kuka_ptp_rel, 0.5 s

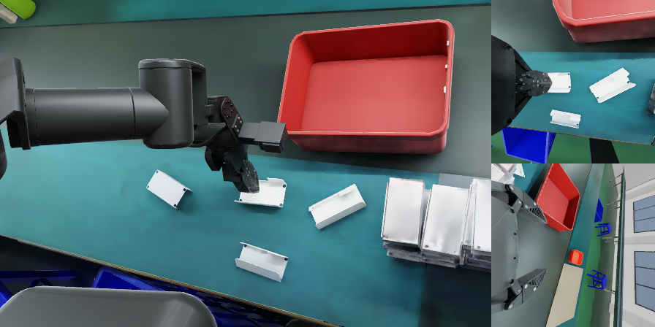R joints 3 -20 -19 -138 -3 77 36, 483 -324 208, 78 23 -59, 28 -96 -1, 108. L joints 79 151 44 -97 52 41 -44, 366 195 34, -28 1 -96, -96 5 28, 0. Camera 145 -202 854, 28 44 -85, 14 -90 -41

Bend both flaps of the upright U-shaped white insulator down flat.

L: PTP_REL {A1 1.47, A2 0.45, A3 -0.06, A4 1.43, A5 -0.41, A6 -0.68, A7 0.42}
